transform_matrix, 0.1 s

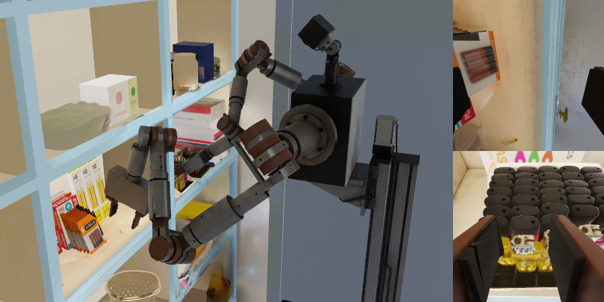R 498 -13 98, 81 1 -58, 1 -100 0, 30. L 459 439 120, 31 -2 -95, -95 3 -31, 72. Camera -332 1594 830, 35 -87 -34, -93 -37 0
right matrix: 0.579 0.013 0.815 0.498 0.009 -1.000 0.010 -0.013 0.815 0.002 -0.579 0.098; gripper: 0.030
left matrix: -0.041 -0.951 0.306 0.459 -0.999 0.035 -0.024 0.439 0.012 -0.306 -0.952 0.120; gripper: 0.072

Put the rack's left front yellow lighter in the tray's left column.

right matrix: 0.585 0.011 0.811 0.498 0.007 -1.000 0.009 -0.014 0.811 0.001 -0.585 0.098; gripper: 0.037
left matrix: -0.040 -0.951 0.306 0.459 -0.999 0.035 -0.023 0.440 0.012 -0.306 -0.952 0.121
